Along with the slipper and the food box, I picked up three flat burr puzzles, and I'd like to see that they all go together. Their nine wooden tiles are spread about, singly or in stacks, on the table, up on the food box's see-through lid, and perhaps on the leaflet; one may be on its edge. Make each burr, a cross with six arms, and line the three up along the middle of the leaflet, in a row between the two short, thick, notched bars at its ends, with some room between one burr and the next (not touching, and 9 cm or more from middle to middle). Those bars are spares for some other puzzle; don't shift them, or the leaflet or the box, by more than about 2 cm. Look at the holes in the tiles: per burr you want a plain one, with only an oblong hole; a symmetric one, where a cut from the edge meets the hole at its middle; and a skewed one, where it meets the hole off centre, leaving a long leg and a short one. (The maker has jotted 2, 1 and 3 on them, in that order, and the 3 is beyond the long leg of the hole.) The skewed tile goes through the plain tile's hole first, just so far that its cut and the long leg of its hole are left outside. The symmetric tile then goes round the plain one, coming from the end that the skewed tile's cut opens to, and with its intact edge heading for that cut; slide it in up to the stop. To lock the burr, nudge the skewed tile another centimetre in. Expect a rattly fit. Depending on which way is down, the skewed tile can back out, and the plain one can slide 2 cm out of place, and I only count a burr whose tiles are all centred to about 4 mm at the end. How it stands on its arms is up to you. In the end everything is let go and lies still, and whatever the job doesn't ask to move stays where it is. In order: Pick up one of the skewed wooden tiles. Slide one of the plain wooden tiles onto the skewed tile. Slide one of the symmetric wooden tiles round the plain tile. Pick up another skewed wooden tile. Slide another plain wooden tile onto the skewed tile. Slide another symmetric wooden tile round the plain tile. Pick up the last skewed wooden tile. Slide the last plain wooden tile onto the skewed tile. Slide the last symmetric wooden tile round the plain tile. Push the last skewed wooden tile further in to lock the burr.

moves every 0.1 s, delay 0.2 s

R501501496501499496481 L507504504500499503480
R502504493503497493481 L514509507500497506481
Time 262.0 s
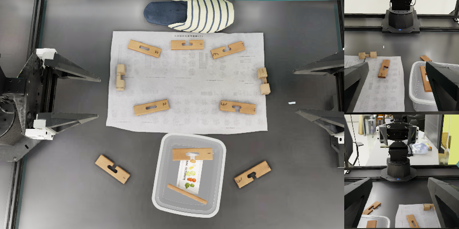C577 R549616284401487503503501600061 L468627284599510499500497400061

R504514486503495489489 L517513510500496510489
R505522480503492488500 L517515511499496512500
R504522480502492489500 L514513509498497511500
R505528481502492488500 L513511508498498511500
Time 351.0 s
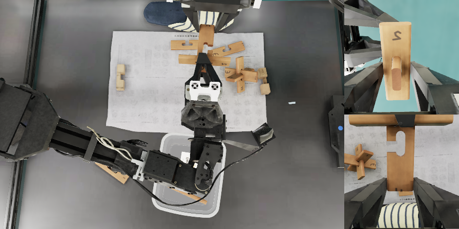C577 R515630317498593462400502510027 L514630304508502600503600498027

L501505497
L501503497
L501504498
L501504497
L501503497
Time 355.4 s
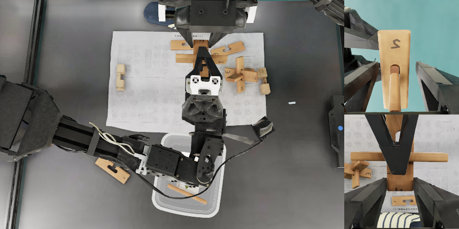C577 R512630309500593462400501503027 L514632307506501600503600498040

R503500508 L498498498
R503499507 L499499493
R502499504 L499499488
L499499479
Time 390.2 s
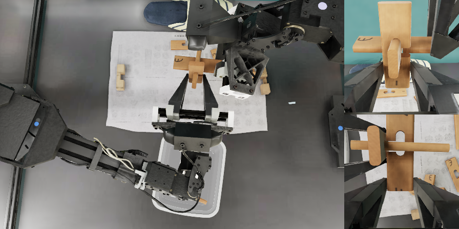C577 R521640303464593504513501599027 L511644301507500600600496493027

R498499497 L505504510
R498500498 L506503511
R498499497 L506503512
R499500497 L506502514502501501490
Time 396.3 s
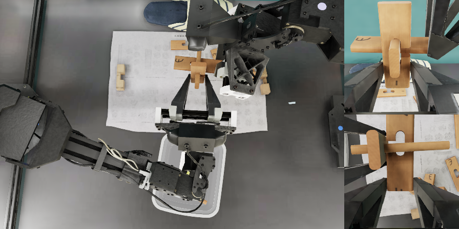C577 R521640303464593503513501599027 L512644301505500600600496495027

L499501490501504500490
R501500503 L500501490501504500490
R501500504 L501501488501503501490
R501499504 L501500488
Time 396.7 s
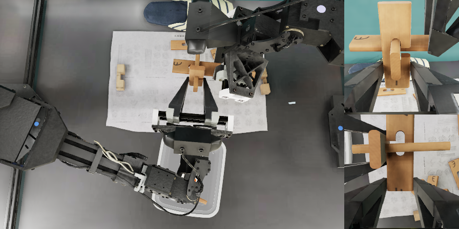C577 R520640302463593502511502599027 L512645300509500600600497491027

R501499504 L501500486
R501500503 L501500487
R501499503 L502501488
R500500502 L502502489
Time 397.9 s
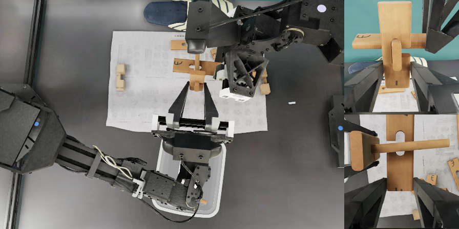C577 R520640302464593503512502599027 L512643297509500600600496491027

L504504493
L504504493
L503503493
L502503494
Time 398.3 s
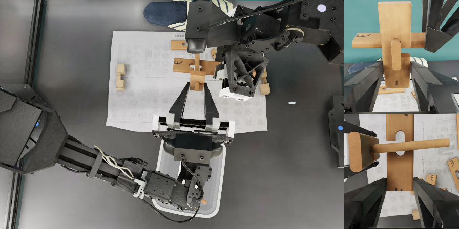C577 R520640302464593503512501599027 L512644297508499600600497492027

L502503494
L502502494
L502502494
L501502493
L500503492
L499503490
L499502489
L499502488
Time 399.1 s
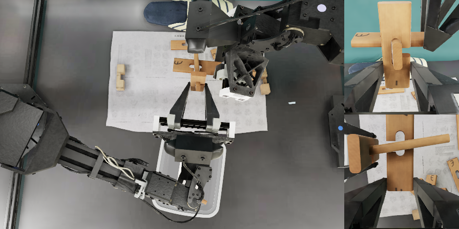C577 R520640302464593503512502599027 L512644297508499600600497492027

L498503488
L499503489
R501500502 L500502490
L500502494
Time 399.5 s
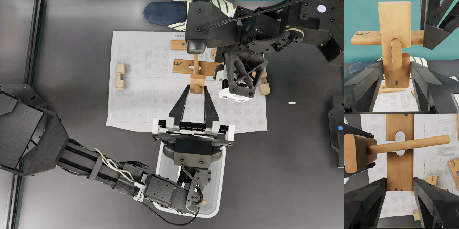C577 R520640302463593502511502599027 L512644295509499600600497491027

L500502494
L500502493
L500502494
L500501494
L500501495
L500501495
L500501495
L500501495
L500501496
L500501496
L500500497
L500501498
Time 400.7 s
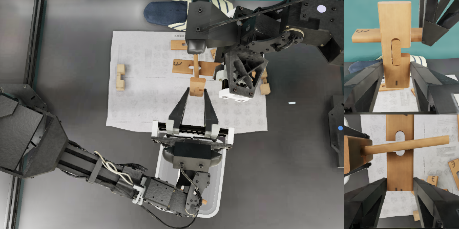C577 R520640302463593503511502599027 L512644294510499600599497490027

R500500495 L498499508
R499500493 L498499514500496500490
R500501493 L499500513500497500490
R500500493 L499500507
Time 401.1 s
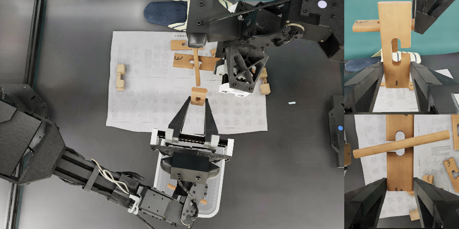C577 R520640304463593504513501599027 L512645291513499599599497487027

R500500496 L499500502
hold
hold
hold
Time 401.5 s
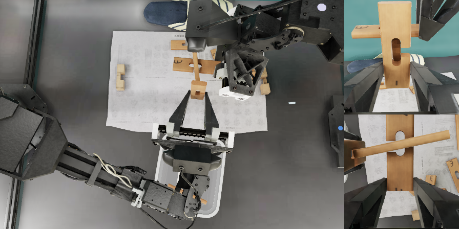C577 R520640303463593503512501599027 L512645293511499599599497489027

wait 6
L500500498504501498490
L500502496508502497490
L499504496511503499490
L500507495513503501490
L500508497513502502490
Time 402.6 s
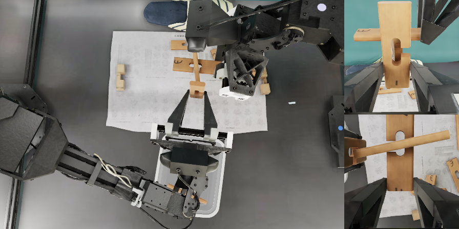C577 R520640303463593503512501599027 L512644293512493599599496488027

L499508500512500502490
L499506503508500502490
L500504504504500501490
L501503507
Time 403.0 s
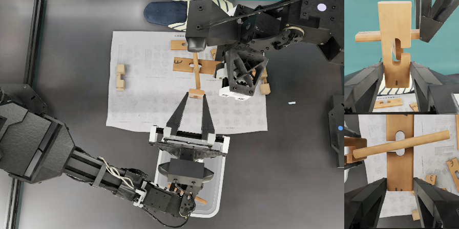C577 R520640303463593503512501599027 L511645292514480597599499485027

L501503508
L501504507
L501503505
L501503504
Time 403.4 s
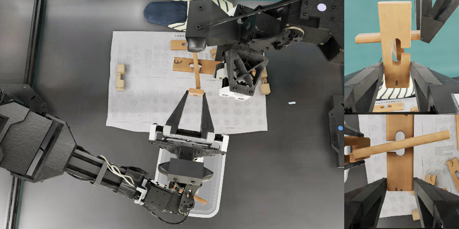C577 R520640303463593503512501599027 L511645293514477596599500485027

L501502503
L501502503
L501502502
L500502502
L500502502
L500502502
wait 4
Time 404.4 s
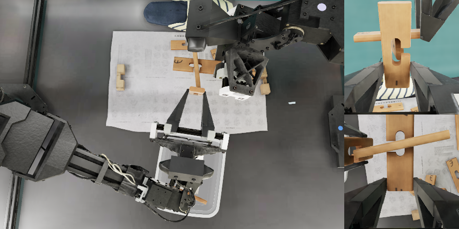C577 R520640303463593503512501599027 L512646294514477596599500485027

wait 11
L502500499
L503499499500500498490
L504498500
L504496500500498498490
L504493501499495497490
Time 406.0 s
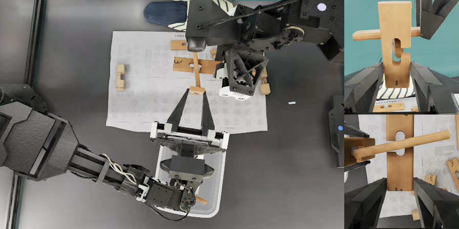C577 R520640303463593503512502599027 L512646294514477596599500486027

L503492500498493497490
L502493501496492497490
L501494501494491497490
L502496501492491497490
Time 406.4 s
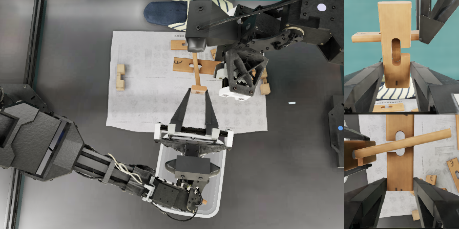C577 R520640303463593503512502599027 L512645294508478597600498491027

L501496501491492497490
L501497501493495498490
L501497499497498498490
L502497499
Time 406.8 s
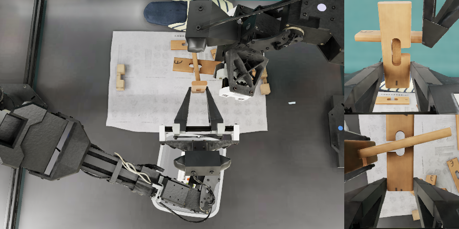C577 R520640303463593503512502599027 L512645295498486599600495502027

L502497498
L501496498
L502497498
L501497498
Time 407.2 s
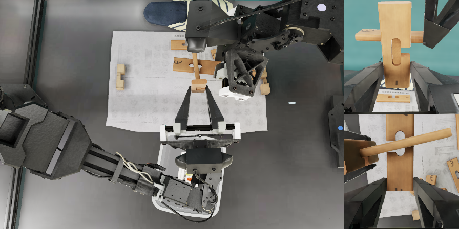C577 R520640303463593503512502599027 L512645295496488599600495503027

L501497499
L501498498
hold
hold
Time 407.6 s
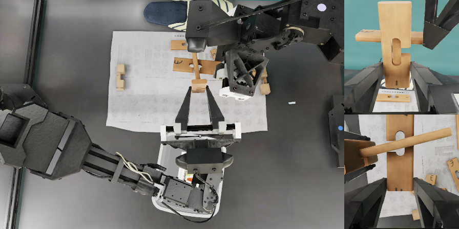C577 R520640303463593503512502599027 L512645295496488599600494504027

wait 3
L499500500496498501490
L498500503492495502490
L497501503491497501490
L497501505491499500490
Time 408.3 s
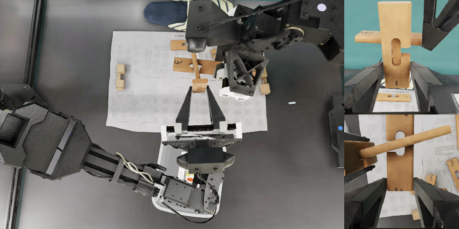C577 R520640303463593503512501599027 L513644295494492599600496505027

L496499507494504500490
L495497508497507499490
L495497509499512499490
L495498506500515500490
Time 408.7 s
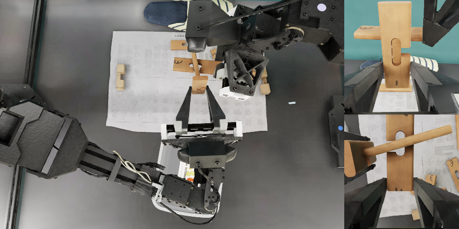C577 R520640303464593503512501599027 L513645296497498600600497503027

L495497504500515500490
L495497503500514500490
L496498501500513500490
L497498501500512500490
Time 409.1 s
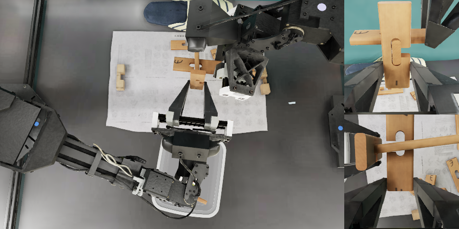C577 R520640303464593503512501599027 L512645298513498599599497487027

L498498499500508499490
L499497498500504499490
L498497496
L498497494
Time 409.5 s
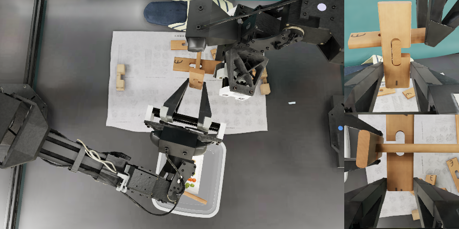C577 R520640303464593503512502599027 L512645298524498597597497476027

L498497492
L498497490
L499497491
L500498493
L500498495
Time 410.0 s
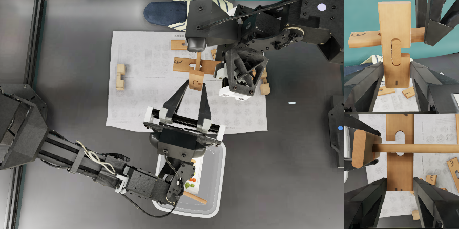C577 R520640303463593503512502599027 L512645297525498597597497475027

L500498495
L500498495
L500498495
L500499496
L500499496
hold
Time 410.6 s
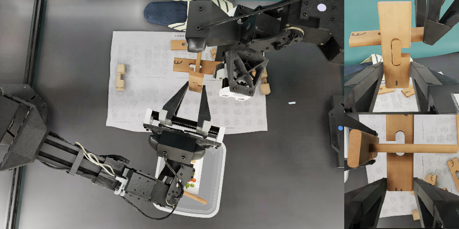C577 R520640302463593503512502599027 L511645296525498597597496475027

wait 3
L500499499
L500500498
L500499498
L500499497
L500500497
L500500498
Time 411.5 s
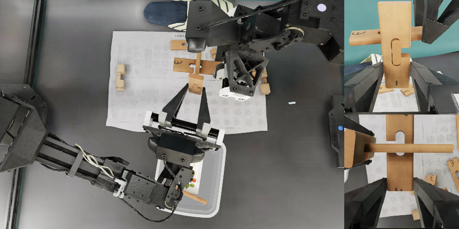C577 R520640302463593503512502599027 L511645295525498597597496475027

hold
hold
hold
L500501499
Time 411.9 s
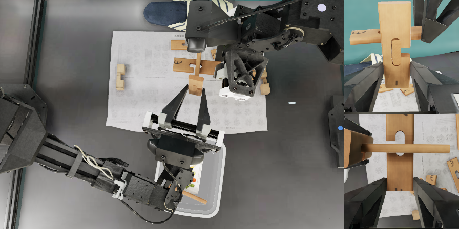C577 R520640302463593503512502599027 L511645295526498597597496474027

L500501498
L500501497
hold
L500503500
L500503500
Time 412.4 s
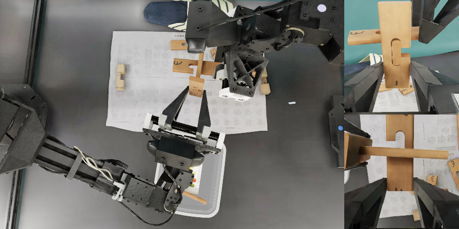C577 R520640302463593503512502599027 L512644294526498596596496474027

L499503501
L500502501
L500503501
L500502502
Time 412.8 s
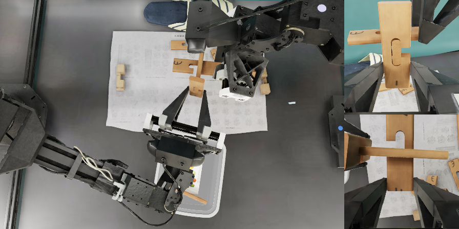C577 R520640302463593503512502599027 L512644294526498597596496474027

L500502501
L499502501
L500503501
L500502501
L500502501
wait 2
L500500502
R499500497
R499500497
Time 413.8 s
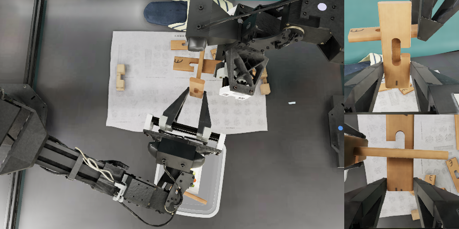C577 R520640303463593503512501599027 L512644293526498597596496474027

R499500497 L500500503501496500490
L501500505501493501490
L501500507501491501490
L501500511500490500490
L501500512500491500490
L502499512500493500490
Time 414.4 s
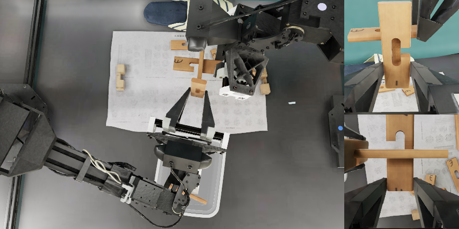C577 R520640303463593503512501599027 L512645294520497598598497480027

L501499510500495500490
L501499510500496500490
L501500511500496500490
L500499510500497500490
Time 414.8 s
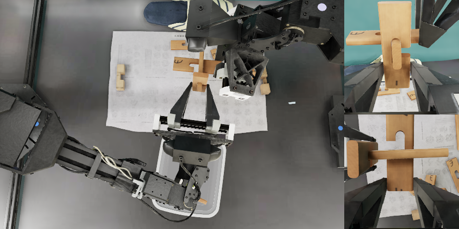C577 R520640303463593503512501599027 L513645297513497599599497487027

L499499508
L500499505
L499499503
L499499503
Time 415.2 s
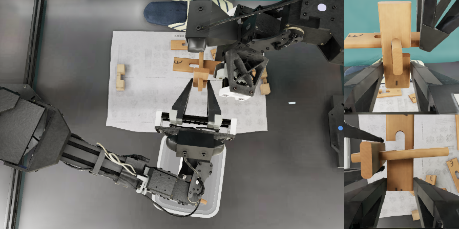C577 R520640303463593503512501599027 L514645299511497599599497489027

L500500502
L500499502
hold
hold
hold
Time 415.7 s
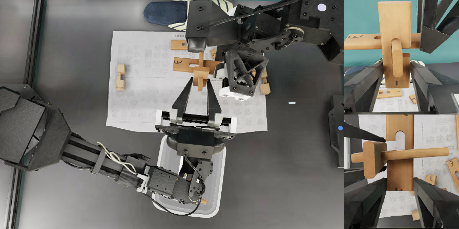C577 R520640303463593503512501599027 L513645299510497599599497490027

hold
L500499503499500499490
L500500505
L500499508
L500498510
L500499508
L500498510
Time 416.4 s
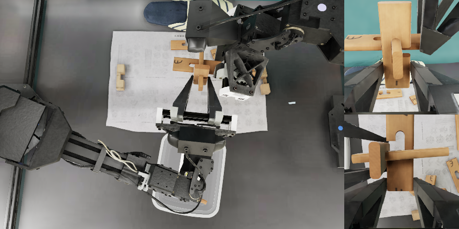C577 R520640303463593503512501599027 L514645300510498599599497490027

L500498512
L499499513
L499498515
R499500497 L499498517499500499490
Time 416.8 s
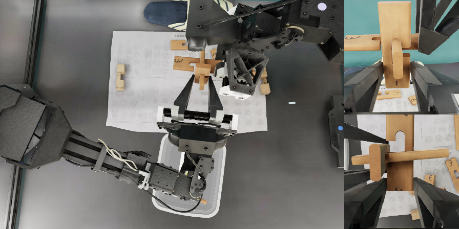C577 R521640303464593504513501599027 L514645301511497599599497489027

R499500497 L499498516
R499500496 L499498519
R499500495 L499498521500500499490
R498499495 L499498520
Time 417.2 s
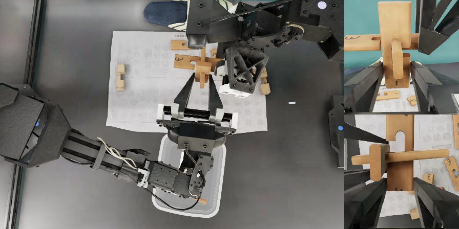C577 R521640304464593504513501599027 L515645302512498599599497488027

R498500493 L498497518
R498499492 L498497516
R498499491 L498497516
R498500491 L498497516
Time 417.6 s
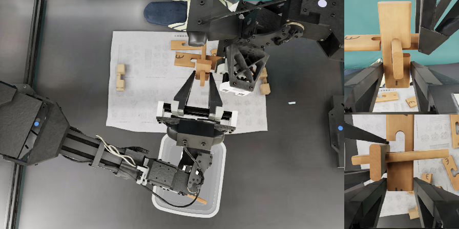C577 R521640305464593505514501599027 L515645303513497599599497486027

R497500492 L498497516
R498499491 L498497516
R498500491 L498498516
R498500491 L498497516
R498499491 L497498516499497499490
R498499491 L496498515499496499490
R498500491 L495497516499496499490
R498499491 L495497516499496499490
R498500491 L495498516499496499490
R498499492 L496498515499496499490
R498499491 L496498516499497499490
R498500492 L497498516
R498500492 L498498517
R498499492 L499498517499498499490
R499500491 L499497517
R499500492 L498498517
R498499491 L498498517
R499500492 L498497517
R498500492 L498497517
R498499492 L498497517
R498500492 L498498517
R499500492 L498497516
R498500492 L498497517
R498500492 L498497517
R498499492 L498497517
R498500492 L497497513499497499490
R498500492 L497498510499497499490
R498499492 L496497507499496499490
R498499491 L496498506499496499490
R499500492 L496498504499497499490
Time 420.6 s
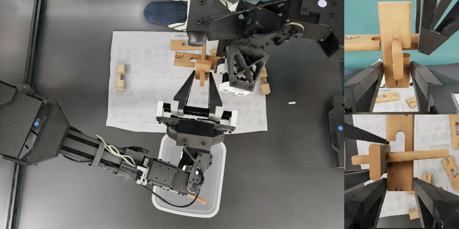C577 R521640305464593505514501599027 L515645303513497599599496487027

R499500493 L496499502
R500500495 L497499502
R500500497 L497499504
R501500498 L497500505
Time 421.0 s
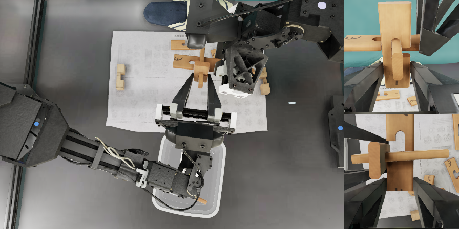C577 R520640303463593504513501599027 L514645301512498599599496488027

R501501503 L498500505
R503500511
R502500510
R502499509
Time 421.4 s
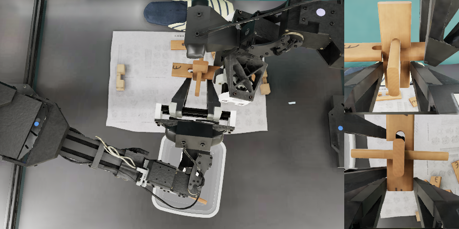C577 R520640300463593502510502599027 L513644302510498599599496490027

R501499507
R501500505 L500499498
R501500504 L500499498
R500500503 L500499498
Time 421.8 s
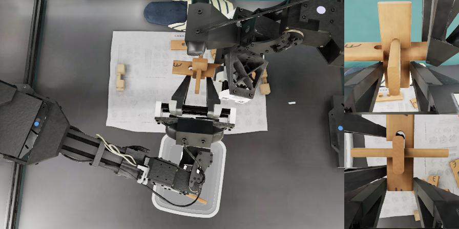C577 R520640301463593502511502599027 L513645304509498600599496491027

R500499503 L500499497
R501499503 L500499497
R501500503 L500499498
R500499503 L500499498
R500499503 L500499498
R501500503 L500500498
R501500503 L500500498
R500500502 L500499498
R500500502 L501499498
L500500498
L500500498
L500499498
L500499498
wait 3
L500500502
L500500505500501500490
L499500507
L498499508500502500490
L496500506
L494500505
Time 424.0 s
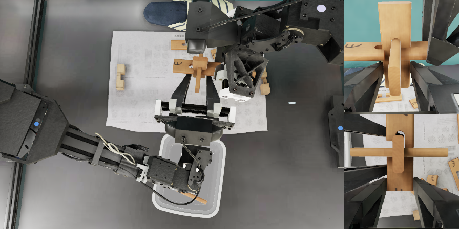C577 R520640302464593503512502599027 L513645305511498599599495489027

R499500498 L494500504
R499500498 L494500503
R500500498 L495500502
R500500498 L496499503
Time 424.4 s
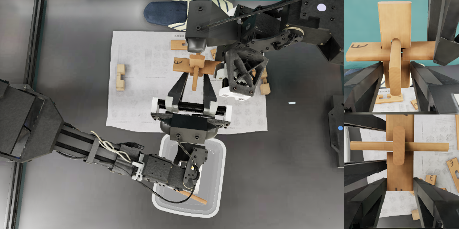C577 R520640303463593503512501599027 L512645305512498599599495488027

R500500497 L499500503
R500500498 L501501502
R501500498 L501501502
R501500498 L501500502
R500500498 L501501502
R500501498 L501501502
L501501502
L501500502
L500501503
L501501503
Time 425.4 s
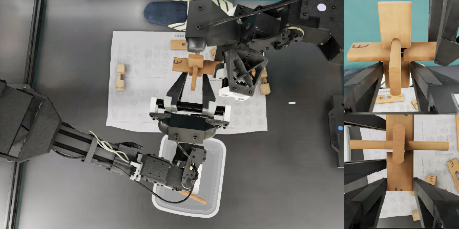C577 R520640303463593503512502599027 L511644305512499599599495488027

L500501503
L500501503
L501501502
L500501503
L500500503
hold
L500500500501499500515
L500499499501499500515
L500500499500500501513
R500500498
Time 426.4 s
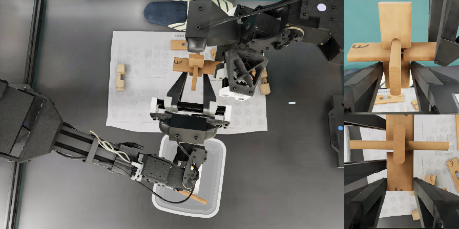C577 R520640303463593503512501599027 L512644305511497599599495489039

R500501498 L500503499
R500500498 L500503500
R500500498 L500503495
L499503490
L497503480
L496503472
